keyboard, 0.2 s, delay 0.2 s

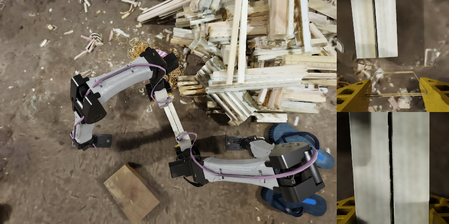R 75 691 -59, -14 91 39, 93 -2 37, 47. L -44 634 181, 7 95 -29, -92 -5 -38, 59. Camera 715, -1 99 16, 100 1 0

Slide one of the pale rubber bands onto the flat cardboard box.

R> d1 f1 x12 L> a8 r11 s44 k4 q4 l4 x7
